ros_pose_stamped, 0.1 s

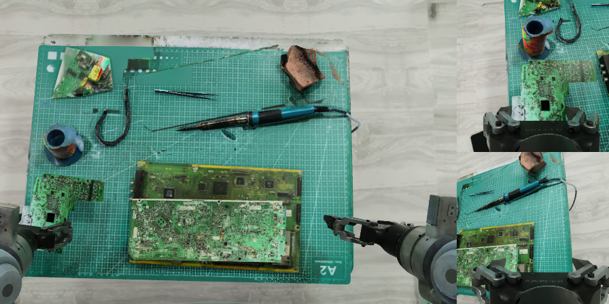R 309 -204 139, 36 40 -84, 1 -91 -42, 103. L 309 327 59, 43 -4 -90, -11 -99 0, 84. Camera 115 -4 1403, 24 1 -97, 3 -100 0
right_pose: {position: {x: 0.3095, y: -0.2040, z: 0.1389}, orientation: {x: -0.960, y: 0.036, z: -0.178, w: 0.215}}
right_gripper: {position: 0.1034}
left_pose: {position: {x: 0.3090, y: 0.3269, z: 0.0590}, orientation: {x: 0.974, y: -0.052, z: 0.222, w: 0.011}}
left_gripper: {position: 0.0837}

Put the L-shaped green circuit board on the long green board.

right_gripper: {position: 0.1031}
left_pose: {position: {x: 0.3100, y: 0.2852, z: 0.0720}, orientation: {x: 0.970, y: -0.093, z: 0.225, w: 0.023}}
left_gripper: {position: 0.0424}
